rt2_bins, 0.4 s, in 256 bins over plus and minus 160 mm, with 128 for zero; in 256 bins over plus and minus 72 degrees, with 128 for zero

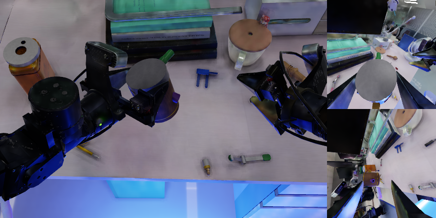R 294 -140 215, 65 57 -50, -18 -52 -84, 61. L 319 36 213, 70 -67 -23, -59 -73 33, 74. Camera 6 3 682, 48 1 -88, 0 -100 -1

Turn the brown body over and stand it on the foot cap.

0 112 137 136 150 80 124 24 127 121 153 72 158 122 158
